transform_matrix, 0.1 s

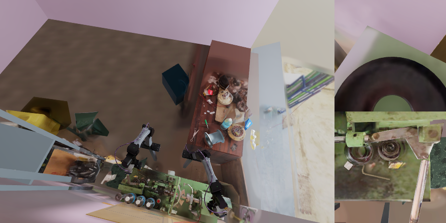R 275 -272 310, 47 0 -88, 1 -100 0, 93. L 420 464 262, 64 35 -69, 49 -87 0, 92. Camera 361 44 1713, -42 -10 -90, -23 97 0
right matrix: 0.884 0.006 0.467 0.275 0.005 -1.000 0.004 -0.272 0.467 -0.001 -0.884 0.310; gripper: 0.093
left matrix: 0.598 0.487 0.636 0.420 0.337 -0.873 0.352 0.464 0.727 0.004 -0.687 0.262; gripper: 0.092

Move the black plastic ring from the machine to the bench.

left matrix: 0.592 0.498 0.634 0.420 0.343 -0.867 0.361 0.466 0.729 0.004 -0.684 0.260; gripper: 0.093
